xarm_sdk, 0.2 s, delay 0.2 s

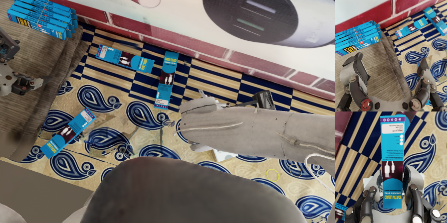R 359 -116 66, 27 -42 -87, -85 -53 0, 42. L 329 401 193, 71 -34 -62, -44 -90 -2, 99. Camera 183 25 1013, 16 5 -99, 30 -95 0
right.set_servo_cartesian([359.1, -115.7, 65.7, -179.7, -30.0, -57.9])
right.set_gripper_position(297)
left.set_servo_cartesian([329.3, 401.3, 192.6, -178.6, -51.7, -27.2])
left.set_gripper_position(701)

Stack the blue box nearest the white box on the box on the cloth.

right.set_servo_cartesian([352.8, -225.2, 61.3, -179.8, -29.9, -76.1])
right.set_gripper_position(245)
left.set_servo_cartesian([301.1, 365.3, 173.2, -179.0, -48.5, -29.8])
left.set_gripper_position(635)
